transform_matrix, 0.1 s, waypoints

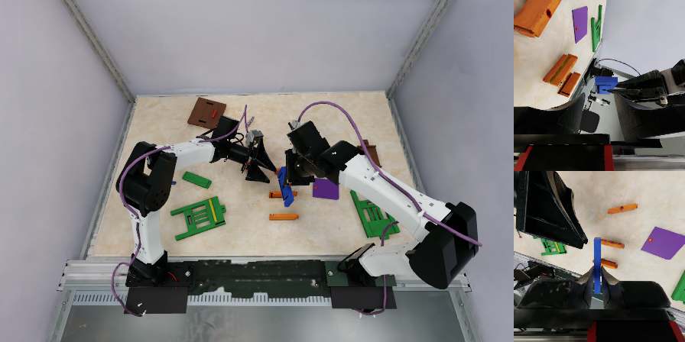R 243 -92 161, 39 34 -86, 13 -94 -31, 13. L 287 -39 131, -23 -93 -29, 14 -32 94, 60. Camera -108 -19 862, 48 3 -88, 0 -100 -3
right matrix: 0.913 0.132 0.385 0.243 -0.005 -0.942 0.336 -0.092 0.407 -0.309 -0.859 0.161; gripper: 0.013
left matrix: 0.964 0.136 -0.227 0.287 -0.173 -0.323 -0.930 -0.039 -0.200 0.937 -0.288 0.131; gripper: 0.060

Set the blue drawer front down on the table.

right matrix: 0.912 0.124 0.390 0.242 -0.017 -0.941 0.339 -0.092 0.409 -0.316 -0.856 0.161; gripper: 0.001
left matrix: 0.964 0.099 -0.248 0.282 -0.211 -0.285 -0.935 -0.036 -0.163 0.953 -0.254 0.148
